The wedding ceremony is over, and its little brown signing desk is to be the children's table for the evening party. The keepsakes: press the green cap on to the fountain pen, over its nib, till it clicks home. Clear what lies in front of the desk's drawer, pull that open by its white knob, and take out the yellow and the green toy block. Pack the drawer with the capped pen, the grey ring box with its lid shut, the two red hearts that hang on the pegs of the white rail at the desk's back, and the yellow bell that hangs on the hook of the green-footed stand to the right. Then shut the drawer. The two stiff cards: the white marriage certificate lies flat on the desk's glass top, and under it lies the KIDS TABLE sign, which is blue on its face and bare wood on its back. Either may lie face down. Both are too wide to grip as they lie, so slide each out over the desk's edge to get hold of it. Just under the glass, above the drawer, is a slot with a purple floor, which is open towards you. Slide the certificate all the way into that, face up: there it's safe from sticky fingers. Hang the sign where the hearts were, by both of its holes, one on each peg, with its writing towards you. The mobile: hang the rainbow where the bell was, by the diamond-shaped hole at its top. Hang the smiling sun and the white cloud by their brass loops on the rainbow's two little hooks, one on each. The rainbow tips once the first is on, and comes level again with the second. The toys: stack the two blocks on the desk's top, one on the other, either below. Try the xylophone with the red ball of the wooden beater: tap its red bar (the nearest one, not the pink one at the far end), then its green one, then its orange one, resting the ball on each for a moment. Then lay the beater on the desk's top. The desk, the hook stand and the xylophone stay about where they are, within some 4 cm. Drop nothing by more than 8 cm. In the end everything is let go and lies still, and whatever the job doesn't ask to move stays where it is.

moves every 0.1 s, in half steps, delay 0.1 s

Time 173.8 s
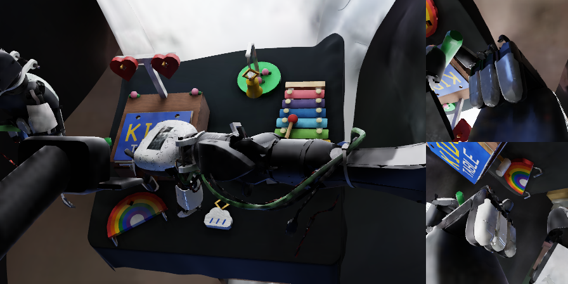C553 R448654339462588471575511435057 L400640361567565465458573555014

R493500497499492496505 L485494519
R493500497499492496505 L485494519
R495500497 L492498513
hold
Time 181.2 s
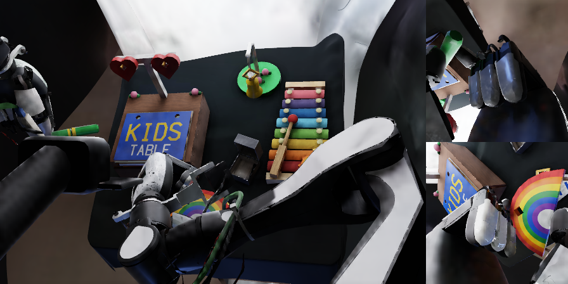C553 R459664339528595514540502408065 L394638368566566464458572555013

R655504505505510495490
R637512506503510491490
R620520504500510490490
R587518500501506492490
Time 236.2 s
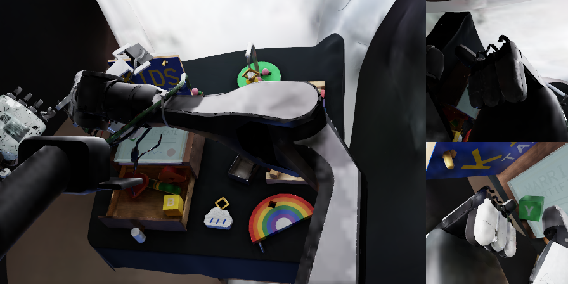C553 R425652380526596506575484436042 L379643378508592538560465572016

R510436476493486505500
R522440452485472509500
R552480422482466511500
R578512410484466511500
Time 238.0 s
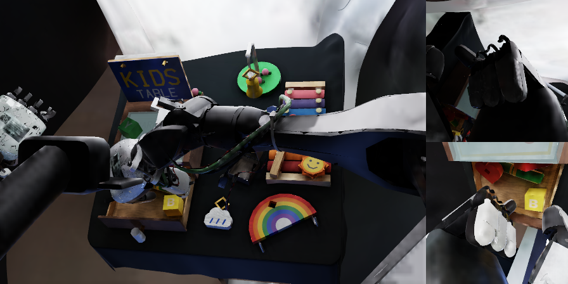C553 R444662345517599501599483496043 L379643378508592538560465572016

R496540499
R484526501
R478516500
R473510498
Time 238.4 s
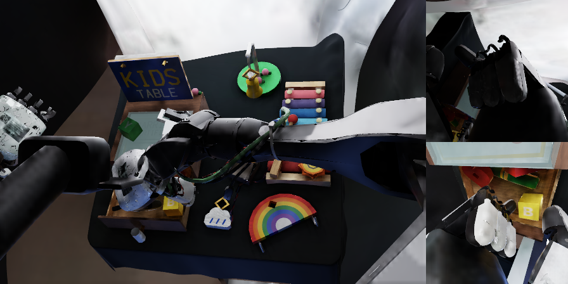C553 R444668344518598500598482495043 L379643378508592538560465572016

R474510500
R482510499
R489508498
R496504499500500500460
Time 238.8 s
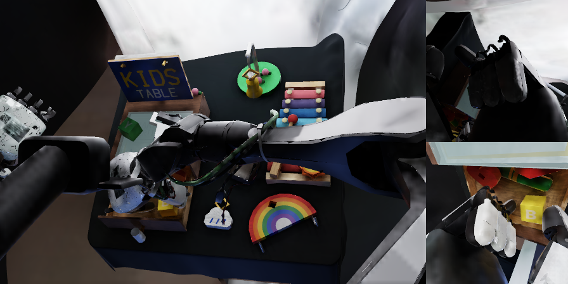C553 R440670344517598500598483496043 L379643378508592538560465572016

R498502500500500500460
R498502500500500500476
R498502500500500500476
R498502500500500500476
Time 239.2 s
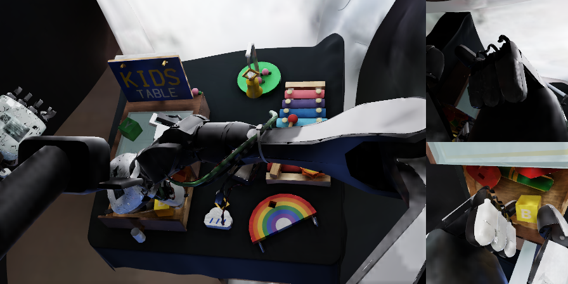C553 R440670344517598500598483496029 L379643378508592538560465572016

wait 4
R500472500
R500444500
R482428523500504498490
R462420549499510496490
R451414569501514496490
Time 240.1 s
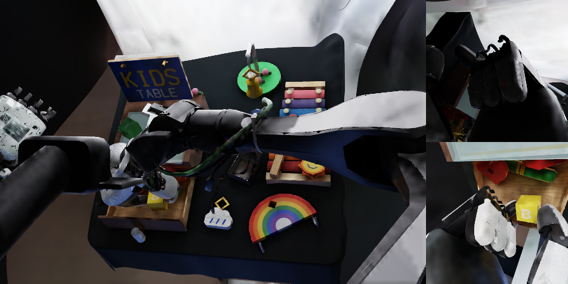C553 R438662346519598496598481493029 L379643378508592538560465572016

R446406576502518498490
R456418590504522499490
R469436605504526499490
R474462600504526501490
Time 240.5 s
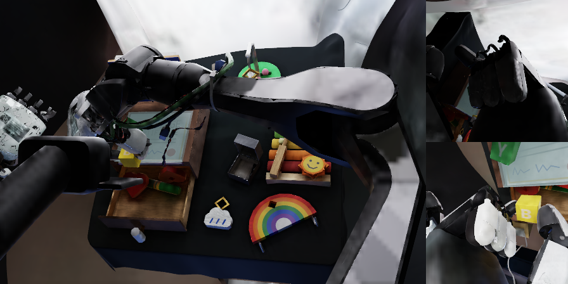C553 R430646362519598494596480478029 L379643378508592538560465572016

R470480590505526503490
R472496561503520504490
R475502543505514503490
R485504521502508502490
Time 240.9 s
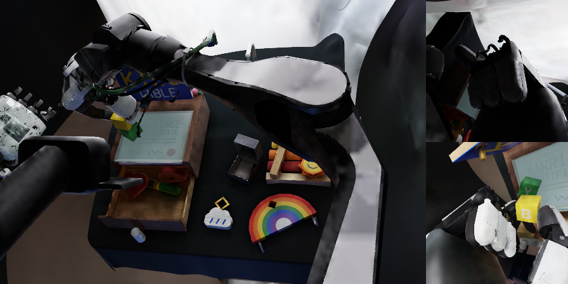C553 R426642378516598494591483463029 L379643378508592538560465572016

R493502505
hold
hold
R500496502
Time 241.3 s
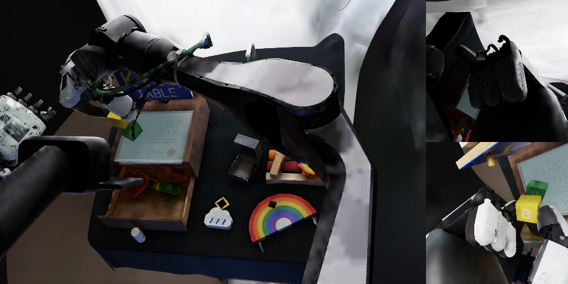C553 R425643379516599494590483461029 L379643378508592538560465572016

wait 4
R502510502501498494490
R503518506502496489490
R501520504503498491490
R498522498
R498514498500498500525
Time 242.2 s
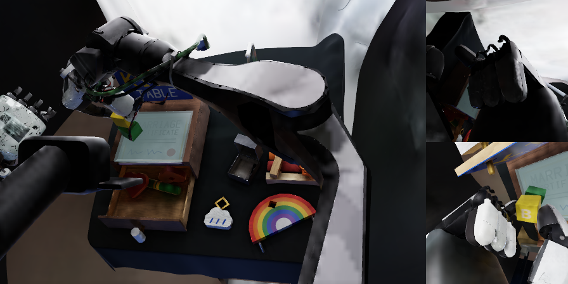C553 R425645381520598496590480461029 L379643378508592538560465572016

R498506500500500500525
R500500500500500500520
R498500500500500500512
R498500500500500500508
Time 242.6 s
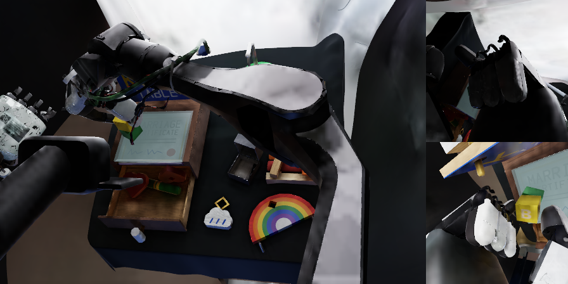C553 R426648380521598495590479461040 L379643378508592538560465572016

R500498500500500500506
R500500500500500500505
R500500500500500500505
R500474500500500500505
R498446500500500500505
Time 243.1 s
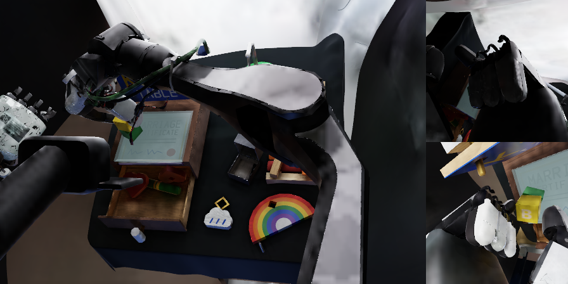C553 R426647380521598495590478461042 L379643378508592538560465572016

R516418497515500493505
R537406490528502487505
R576424481541504479500
R613446483550508471500
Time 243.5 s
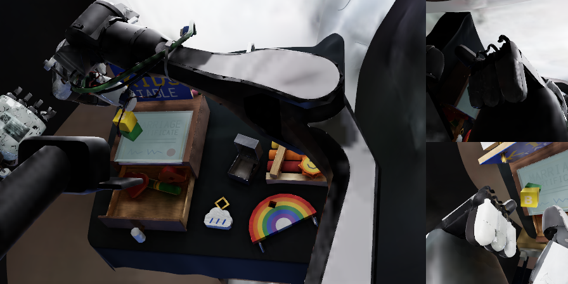C553 R429632379527596506587479456042 L379643378508592538560465572016

R631478484555512466500
R636506479553516465500
R624524475553516465500
R611532471551516465500
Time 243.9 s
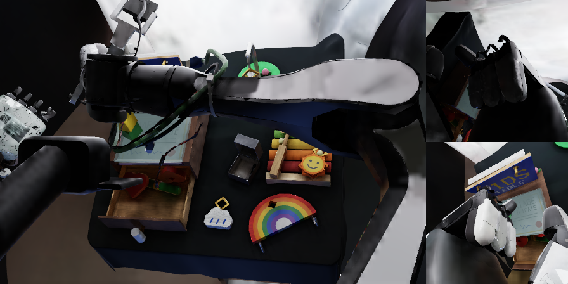C553 R451627377548579537577481439043 L379643378508592538560465572016

R606532476553516465500
R604534481553516465500
R598532494547518468500
R590530505542518473500
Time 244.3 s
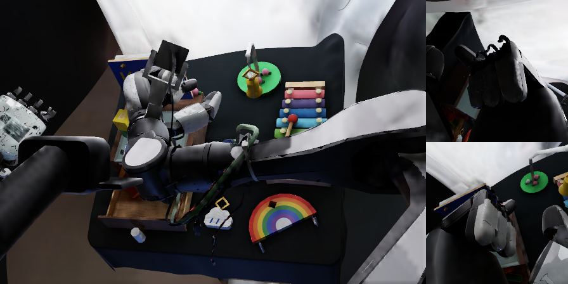C553 R470632375568548555566492425043 L379643378508592538560465572016

R567524511531514481500
R551520512524512484500
R528510510512508490500
R513504504503504495500
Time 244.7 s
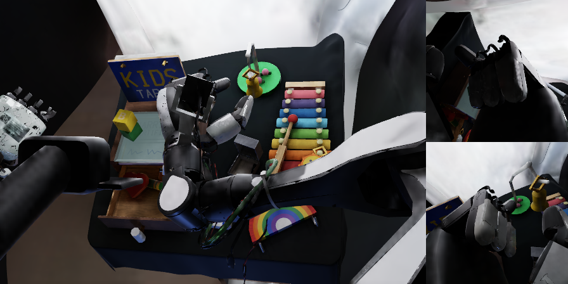C553 R482636376578527557559499419043 L379643378508592538560465572016

hold
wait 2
R514502512
R528504524502496500500
R539508526
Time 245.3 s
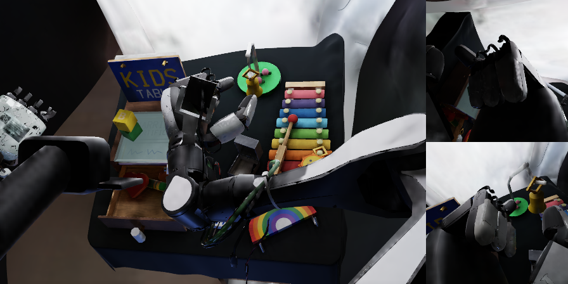C553 R482637377577526558560500420043 L379643378508592538560465572016

R549506526
R535506516500504498484
R517502507500504498484
R506500501500502500490
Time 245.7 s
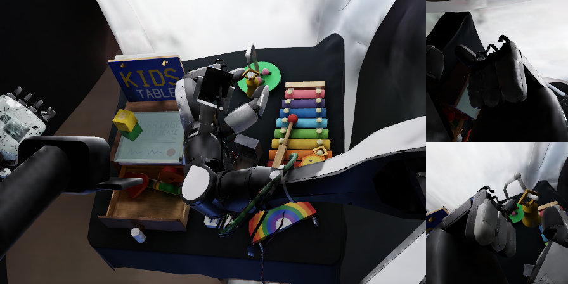C553 R488637381578525558560501420038 L379643378508592538560465572016

hold
hold
hold
hold
R502500500500500500471
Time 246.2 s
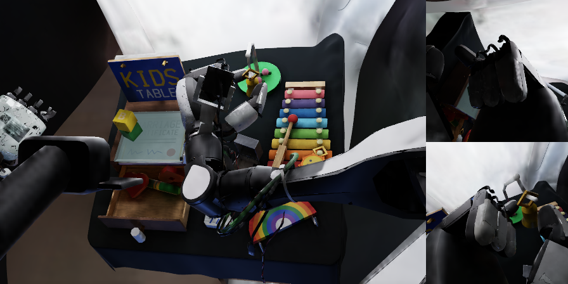C553 R489637381578525558559501420031 L379643378508592538560465572016

R502500500500500500471
R502500502500500500485
R502500502500500500485
R502500500500500500485
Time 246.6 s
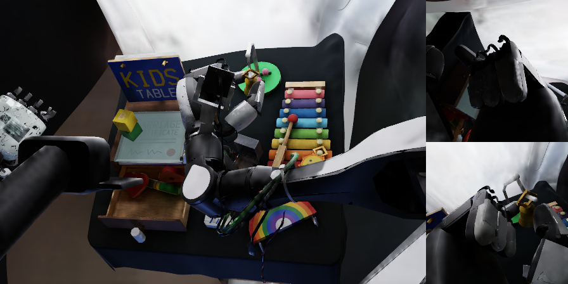C553 R489637381578525558560501420020 L379643378508592538560465572016

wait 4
R500490488
R500482476
R501476459
R498476450
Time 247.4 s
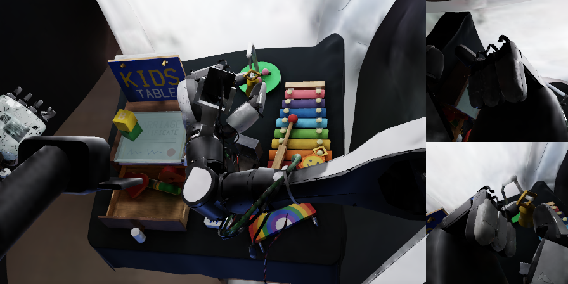C553 R489636378578525557559500419020 L379643378508592538560465572016

R481492448486498511490
R464508451469498521490
R427526451456492530490
R398538450451488534490
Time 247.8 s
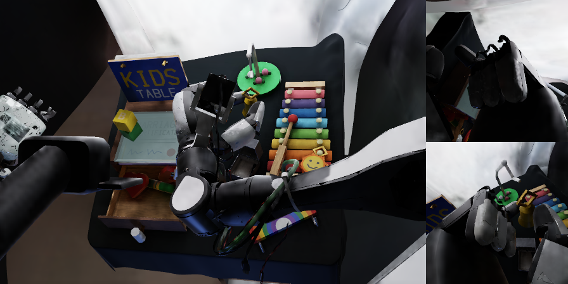C553 R487638369576541551558493419020 L379643378508592538560465572016

R385546442452486538490
R377548433454484538490
R381548433453484536490
R384548436455484534490
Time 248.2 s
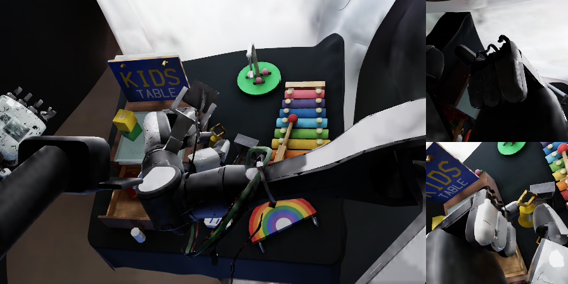C553 R468648357558574535566482427020 L379643378508592538560465572016

R395542444460486529490
R409534454466488526490
R431522465475490520490
R449514474480492515490
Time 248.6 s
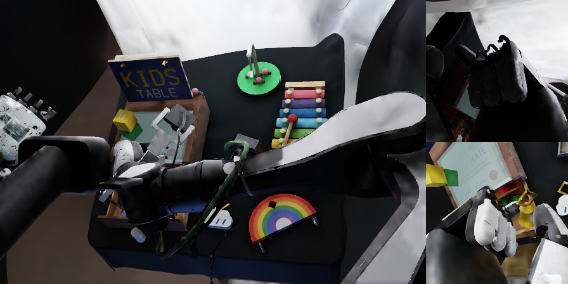C553 R450657346540591515576477439020 L379643378508592538560465572016

R471504487489496508490
R486498498
R492496501
R494498499
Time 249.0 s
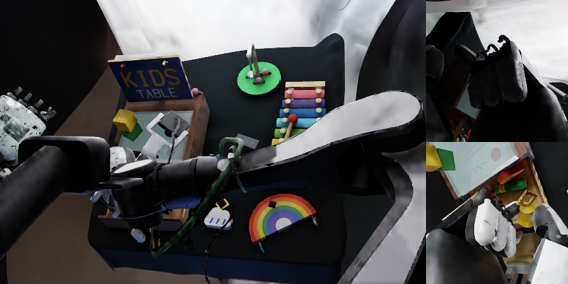C553 R445658343535593509578477442020 L379643378508592538560465572016

R494498499
R494498499
R496498501
hold
hold
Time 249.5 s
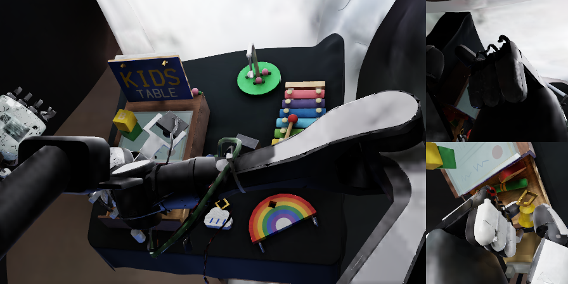C553 R445658343535593510578477442020 L379643378508592538560465572016

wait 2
R498514500498490498490
R498528502495482497490
R498538502496490499490
R504544499
R504528499498500500523
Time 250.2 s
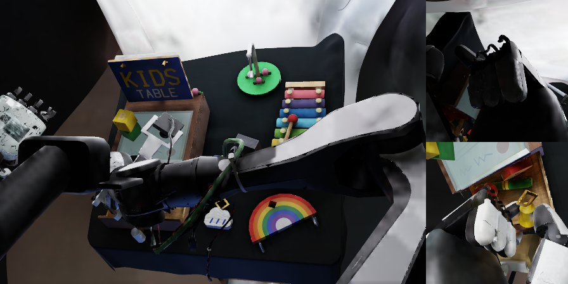C553 R444662344534593512582476448020 L379643378508592538560465572017

R502512498498498500523
R500504498498498500516
R500500500500500500510
R502500500500502500507
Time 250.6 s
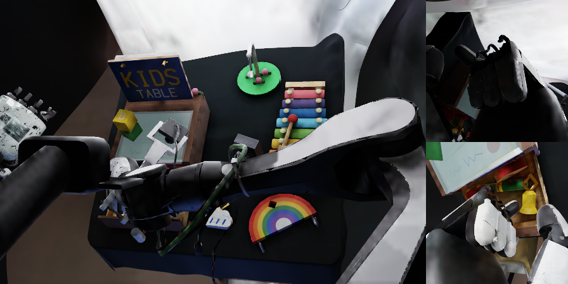C553 R444665344535593511582475449029 L379643378508592538560465572017

R502500500500500500506
R500500500500500500505
R500502500500500500505
R506470499500502502505
R512440500501506504505
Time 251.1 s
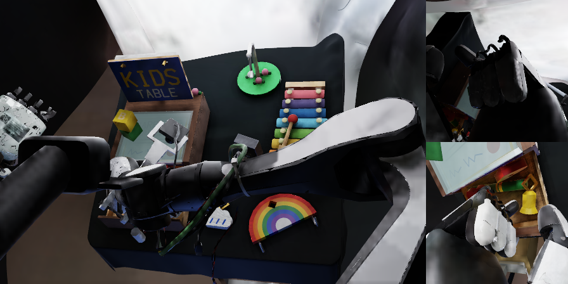C553 R444665343535593510582475449031 L379643378508592538560465572017

R560438510504530526508
R610454516506554546508
R651476519505566544514
R667488519505570540513
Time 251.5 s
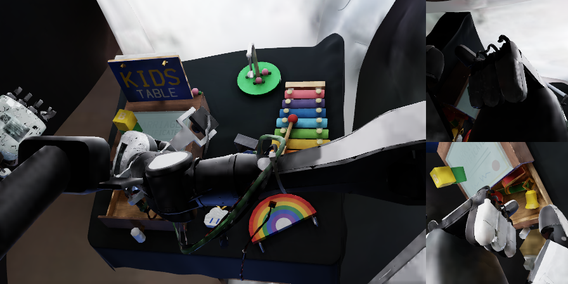C553 R453654345512599505571495430035 L379643378508592538560465572017

R664496513504566536517
R664506509501562530514
R665506515499558529518
R664502521497556529515
